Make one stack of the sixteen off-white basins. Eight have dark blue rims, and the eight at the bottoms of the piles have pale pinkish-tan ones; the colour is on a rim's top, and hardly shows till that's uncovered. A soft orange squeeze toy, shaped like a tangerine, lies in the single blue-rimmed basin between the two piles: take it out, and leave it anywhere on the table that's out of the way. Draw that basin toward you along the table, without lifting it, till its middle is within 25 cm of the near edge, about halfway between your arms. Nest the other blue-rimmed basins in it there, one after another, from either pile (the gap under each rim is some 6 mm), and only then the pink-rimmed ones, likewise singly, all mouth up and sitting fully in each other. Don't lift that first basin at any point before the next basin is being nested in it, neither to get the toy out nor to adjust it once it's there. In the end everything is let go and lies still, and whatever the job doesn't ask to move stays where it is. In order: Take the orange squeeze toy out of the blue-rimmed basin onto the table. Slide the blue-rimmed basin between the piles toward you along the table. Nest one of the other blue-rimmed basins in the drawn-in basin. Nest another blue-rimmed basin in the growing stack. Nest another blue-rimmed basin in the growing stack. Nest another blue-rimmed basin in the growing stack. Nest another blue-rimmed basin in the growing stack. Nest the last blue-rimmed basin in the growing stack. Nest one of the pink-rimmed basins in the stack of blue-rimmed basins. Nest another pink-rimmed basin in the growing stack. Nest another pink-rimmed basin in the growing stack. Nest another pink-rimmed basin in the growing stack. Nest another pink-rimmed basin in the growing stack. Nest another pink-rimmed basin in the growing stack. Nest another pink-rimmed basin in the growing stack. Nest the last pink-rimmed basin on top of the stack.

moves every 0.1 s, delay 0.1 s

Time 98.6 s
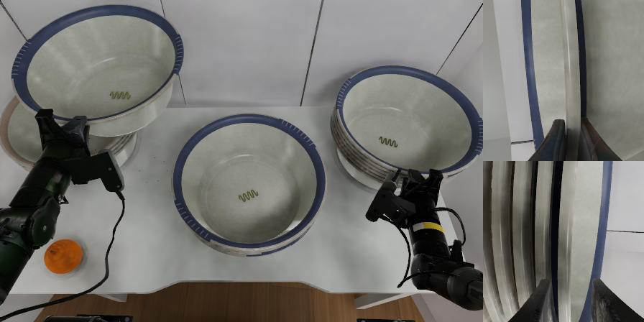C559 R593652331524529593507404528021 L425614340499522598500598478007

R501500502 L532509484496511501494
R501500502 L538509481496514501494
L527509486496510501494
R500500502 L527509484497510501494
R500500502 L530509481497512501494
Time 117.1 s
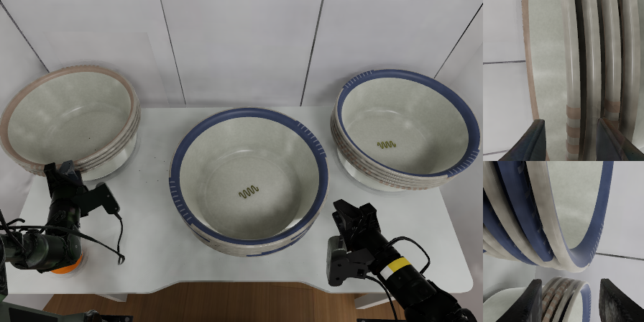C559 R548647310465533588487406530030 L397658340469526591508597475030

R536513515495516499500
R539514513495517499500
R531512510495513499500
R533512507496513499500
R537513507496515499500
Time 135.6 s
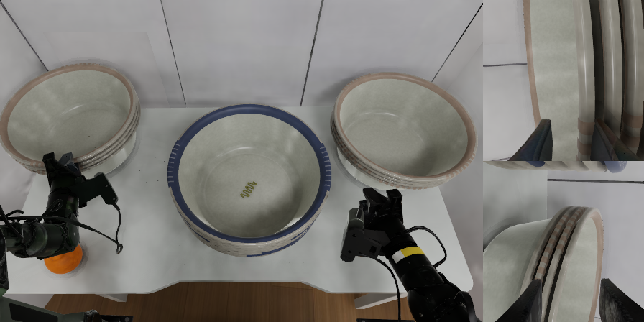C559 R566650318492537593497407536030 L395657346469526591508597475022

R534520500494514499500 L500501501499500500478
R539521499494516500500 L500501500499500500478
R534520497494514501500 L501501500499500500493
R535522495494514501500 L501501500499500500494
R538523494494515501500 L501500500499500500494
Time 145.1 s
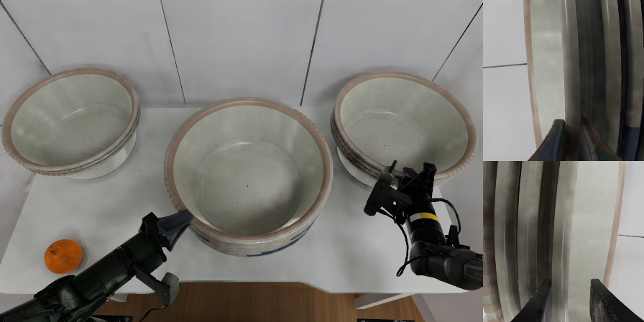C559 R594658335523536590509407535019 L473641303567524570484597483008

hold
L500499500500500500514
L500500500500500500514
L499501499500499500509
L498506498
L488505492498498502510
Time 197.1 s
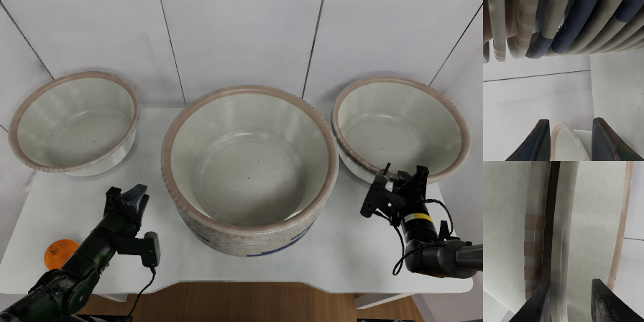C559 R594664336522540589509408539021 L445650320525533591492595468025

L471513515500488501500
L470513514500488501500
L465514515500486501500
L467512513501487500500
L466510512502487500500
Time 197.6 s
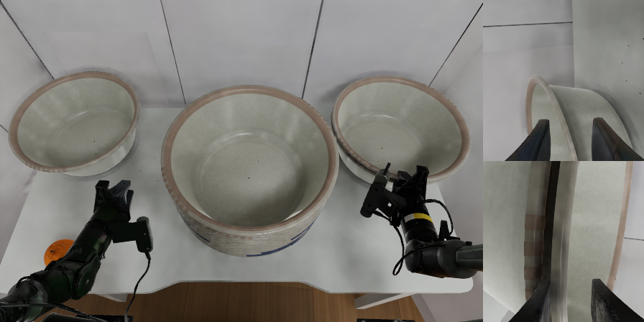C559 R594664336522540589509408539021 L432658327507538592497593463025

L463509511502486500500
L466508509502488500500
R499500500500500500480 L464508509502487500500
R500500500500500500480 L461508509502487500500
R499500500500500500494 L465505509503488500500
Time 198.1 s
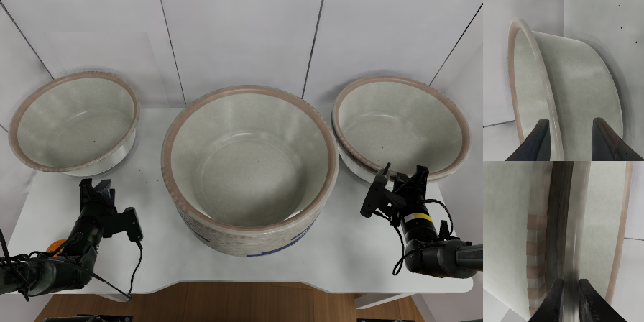C559 R594664336522540589509408539008 L415665331488539591505592461025

R499499500500500500494 L464505507503488500500
R499499500500500500494 L462506506503487500500
L466504505503489500500
R500489499503500500494 L472501512504492500500
R500479499507500499494 L475499520505494501500
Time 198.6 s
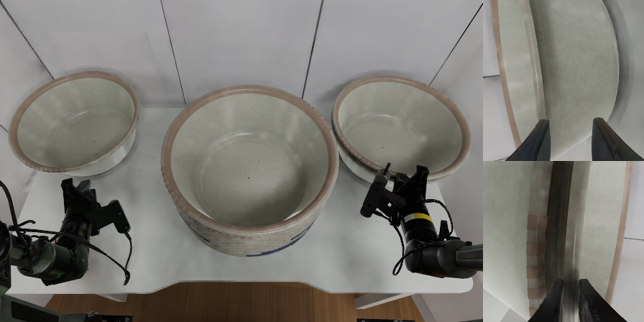C559 R594664336522540589509408539008 L402669333474539588510592462025

R500466499511500498494 L483497521505497501500
R499455498514500496494 L490496517504499501500
R499455497514500496494 L495495512503500500500
R499453497511500497494 L497495510
R500450498509500497494 L498496509
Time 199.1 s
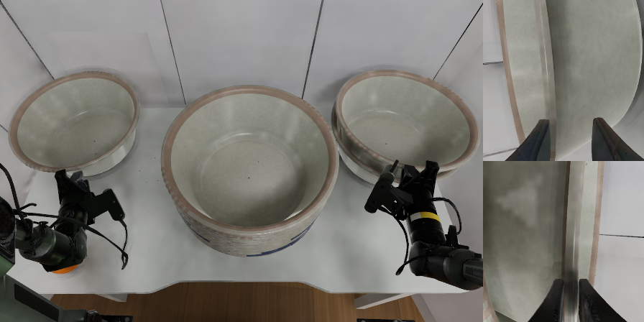C559 R594651336523528593507404527007 L396669340469536588511593466025

R500450499507500498494 L498498507
R501461501506500498494 L499499505
R500464502505500498494 L499499503
R500466501505500498494 L499499503
R500466501504500498494 L500499503
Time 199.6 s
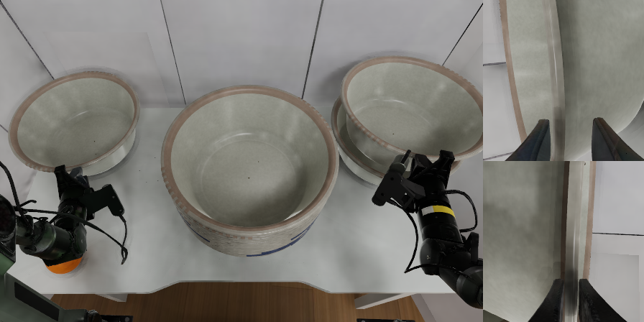C559 R593641335523525594506403525007 L396669342469536588511593466025

R501467501505500498494 L500498502
R501469501505500498494 L500498502
R500472501505500498494 L500498502
R500474501505500498494 L500498502
R500475501505500498494 L500498502
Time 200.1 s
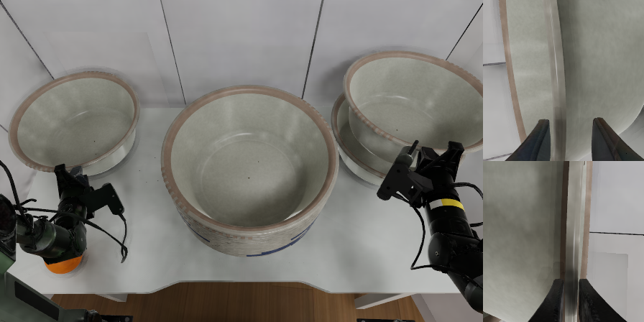C559 R593634336523526594506403525007 L395669343469536588511593466025

R501474501505500498494
R500476501505500498494
R500479501506500498494 L500499502
R500481501506500498494 L500499503
R500482501506500498494 L500499503
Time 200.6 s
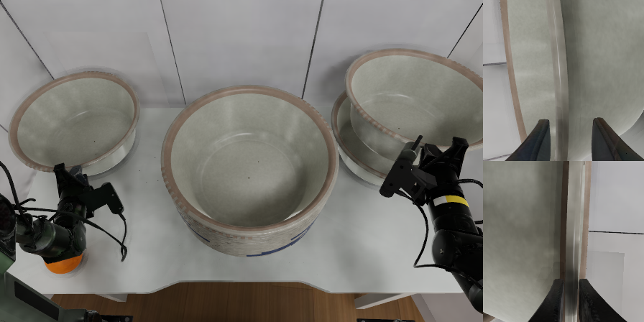C559 R594632336524526594507404525007 L395669343470535588512594467025

R500482501506500498494
R500482501506499498494
R500484501505499498494
R500488501504500498494
R500492501503500498494
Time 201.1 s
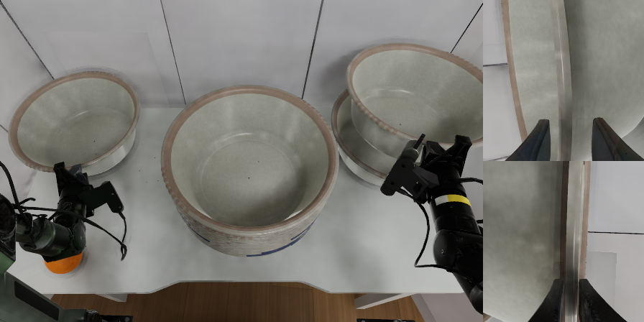C559 R593629336523523594506403522007 L395669344470535589512594467025

R500496500
R500499500
hold
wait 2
R493488499503498500494
R485474498507495499494
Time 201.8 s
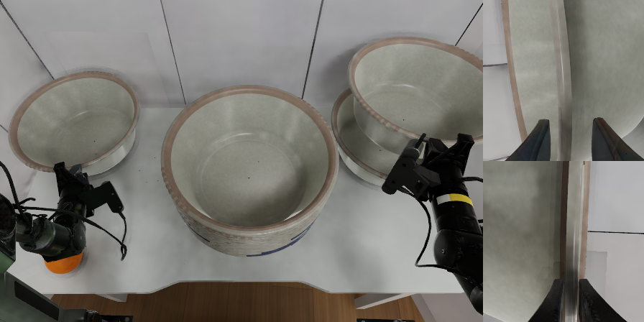C559 R594627336524521595504402520007 L395669344470535589511594467025

R486476498506496499494
R483474498504495500494
R478474497500493499494
R474472495498492500494
R481482496497494500494
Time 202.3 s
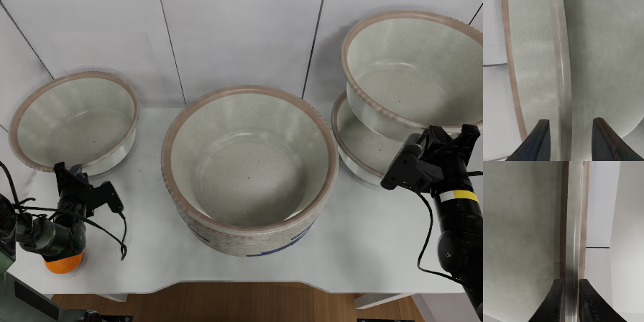C559 R585613335516512598502401512007 L395669344470535589512594467025

R479483495497493500494
R475482493497492500494
R470478492497490500494
R478484494498493500494
R476485492498492500494
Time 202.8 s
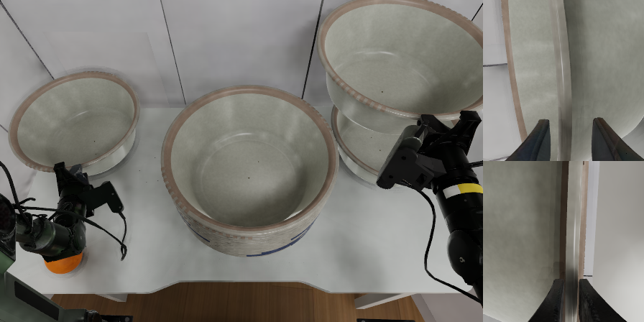C559 R575603333504512599501401512007 L395669344470535589512594467025

R471486490497490499494
R465484489497488499494
R475489492497491499494
R475491489498491499494
R470492486498489499494
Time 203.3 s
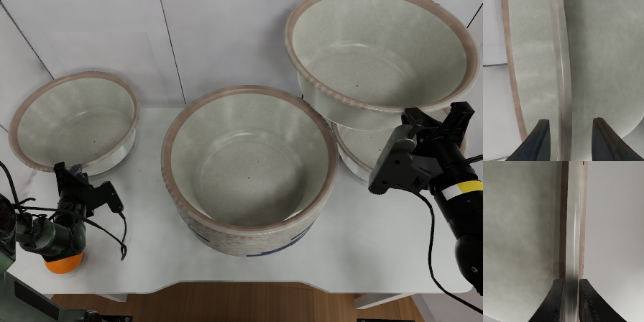C559 R565596329492512599499401512007 L395669344470535589512594467025

R463492483498486499494
R474495488498490499494
R474497486498490499494
R471499483498488499494
R466500480498486499494
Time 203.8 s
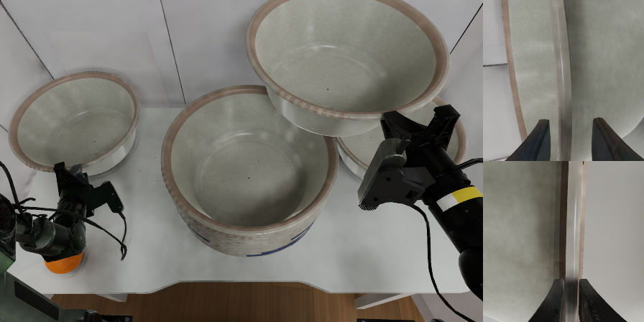C559 R552592323476512596497401512007 L395669344470535589512594467025

R465501476498485499494 L500500501
R466503474498484499494 L499500502
R469504475498485499494 L499500502
R471509474499485498494 L499500502
R471514471498484498494 L499500502
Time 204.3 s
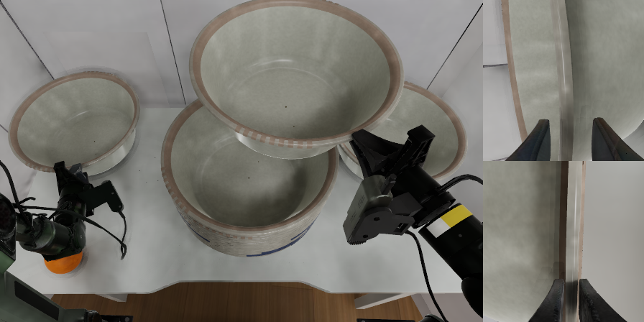C559 R537590312453511587494401510007 L395669345470535589511594467025

R473518472497485498494 L499500502
R480531479497488498494 L499500503
R486542485497492498494 L499501503
R490549489498494498494 L499500502
R494550494498496498494 L499500503
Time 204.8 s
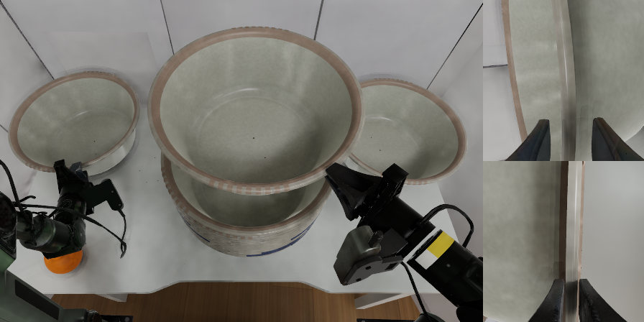C559 R529601302439513578492401510007 L395669346470535589511594467025

R497547498 L498500505
R499542500 L498500505
R499536500 L498500505
R499530500 L498500504
R499525500 L499500504
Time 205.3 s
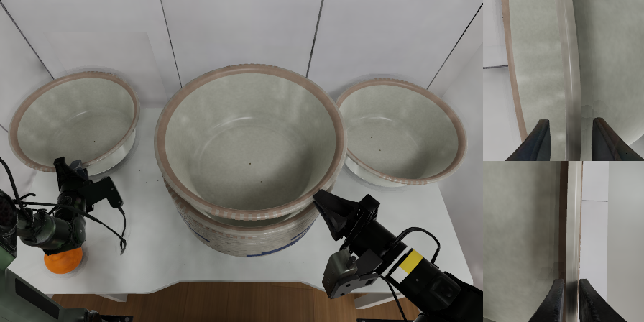C559 R528616301438514577491401511007 L394669347470535589511594467025

R499521501 L499500503
R499519501
R499518501
R499517500 L499500501
R499518501 L499500501
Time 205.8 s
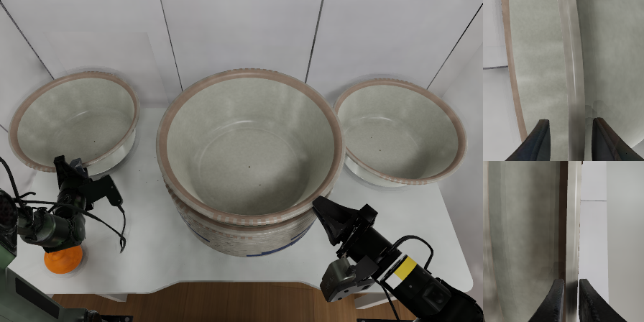C559 R529620301437510577494401508007 L394669348470535589511594466025

R499519501 L499499502
R499519501
R499517501
R499514501
R499511501
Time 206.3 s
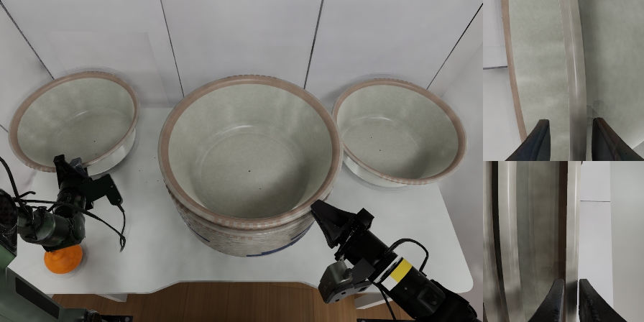C559 R529623301437510577494401508007 L394669349470536588512593466025

R499510501
R499510501
R499510501
R499509501
R500508501
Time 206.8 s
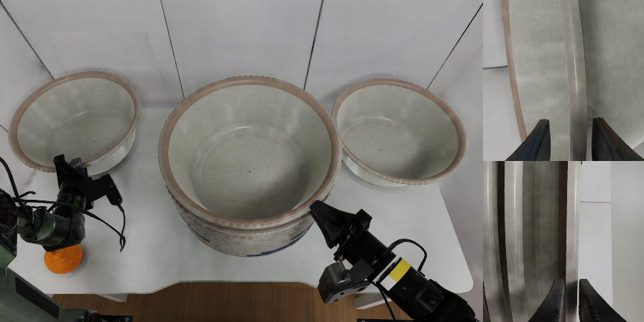C559 R529624301437510577493401507007 L393669349470536588512593466025

R500508501
R500507501
R501507500
R501507500498500499514
R500507500498500499514
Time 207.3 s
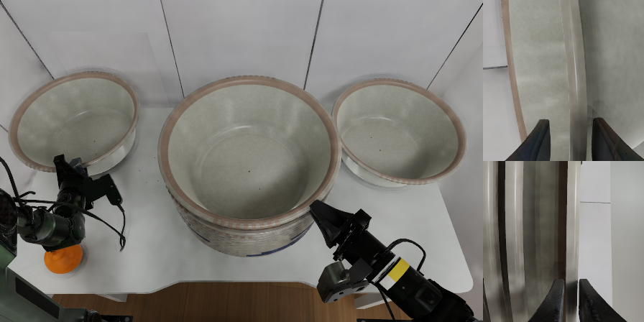C559 R528624301437510577493401507009 L393669349470536588512593466025

R501506499499500499510
R502504498
R510502491500501498505
R519500485500502498505
R525513495496507496500
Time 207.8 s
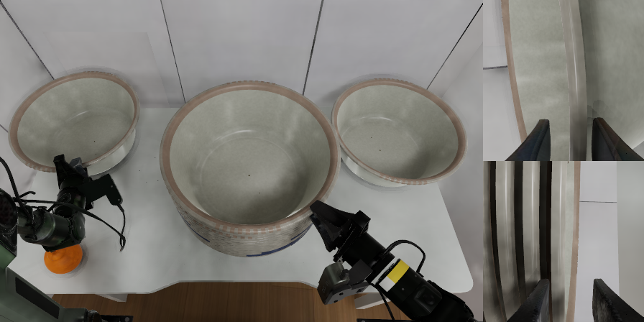C559 R530626300437512577492401509023 L393669349470536588512593466025

R526526509493511495500
R520528513492511495500
R521532516491511494500
R523534518490512494500
R523534518491512495500
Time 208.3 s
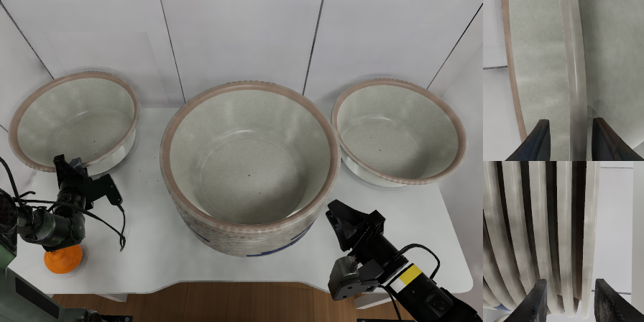C559 R539631303450518584490402516024 L393669349470536588512593466025

R525533517491513496500
R527532517491513496500
R526530516492513496500
R528529515492513497500
R530529515492513497500
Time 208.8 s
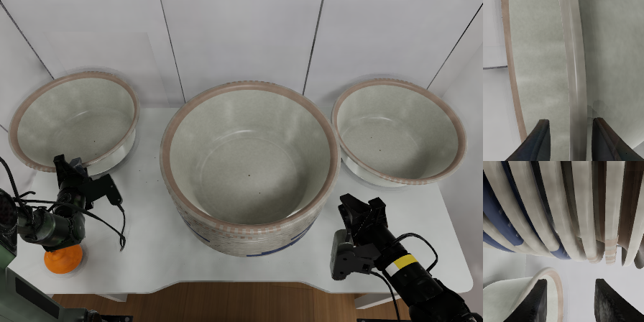C559 R549643311468530590490405529024 L393669349470536588512593466025

R530527513493513498500
R530527511493513498500
R532528510493513498500
R529524508494512498500
R531523506495513499500
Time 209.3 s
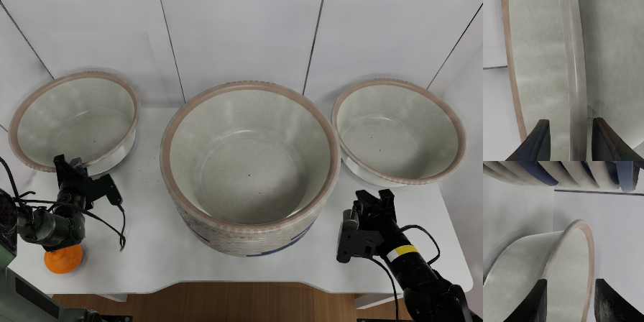C559 R562653318487539591495408538024 L393669349470536588512593466025

R534523506495514499500
R533521504495513499500
R534521503495513500500 L500500500500500500476
R537523501495514500500 L500500500500500500476
R532519500496512500500 L500499501500500500490
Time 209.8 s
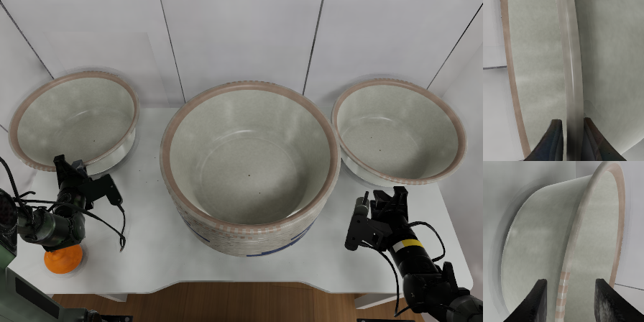C559 R576661321505545589503411545024 L394669349470536588512593466009

R532519500497512500500 L500499501500500501494
R534520501497512500500 L500498500500500501494
R528517500498510500500 L500498500500500500494
R518510506503506499500 L500488500502500501494
R511505514507502498500 L501479500504500502494
